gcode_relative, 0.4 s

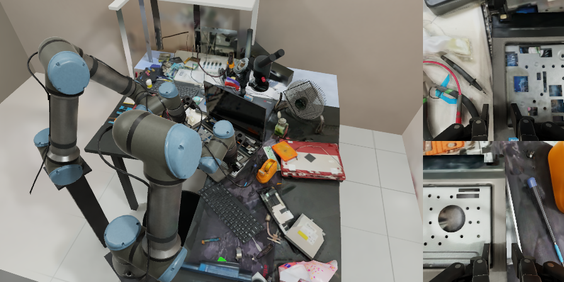R 546 -246 41, 26 0 -96, 2 -100 0, 30. L 541 79 38, 26 0 -97, 1 -100 1, 31. Camera -89 -786 1112, 46 50 -73, 73 -68 0

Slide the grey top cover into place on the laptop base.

T1 G91 G1 X0.8 Y-0.5 Z-1.5 A0.0 B0.0 C0.0 S30.1
T2 G91 G1 X0.3 Y-0.5 Z-3.1 A0.0 B0.0 C0.0 S31.3
